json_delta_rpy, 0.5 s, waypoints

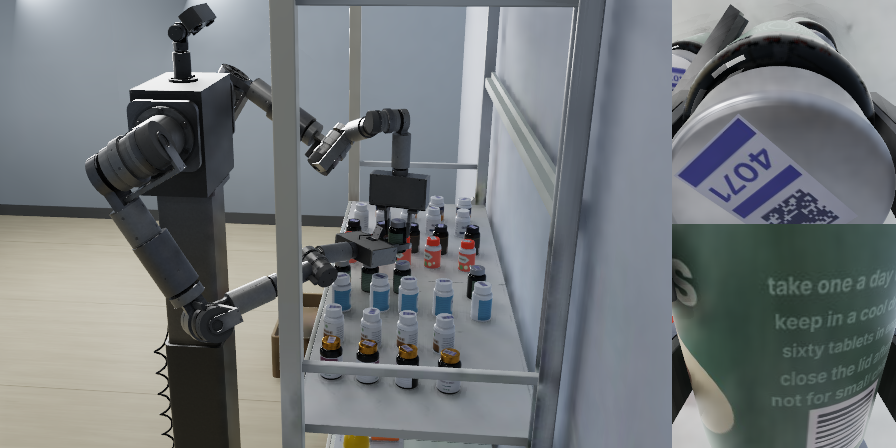R 534 77 138, 72 68 -12, 69 -73 0, 49. L 533 73 175, -1 -1 -100, 98 -22 -1, 49. Camera 558 -1776 867, -10 93 -34, 99 10 0

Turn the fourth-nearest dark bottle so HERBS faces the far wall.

{"right": {"position": {"x": -0.3, "y": 0.3, "z": 1.6}, "rotation": {"roll": 0.0, "pitch": -0.2, "yaw": 0.1}, "grip": 0.56}, "left": {"position": {"x": 2.0, "y": 2.8, "z": 0.7}, "rotation": {"roll": 0.2, "pitch": -0.3, "yaw": -58.4}, "grip": 0.44}}
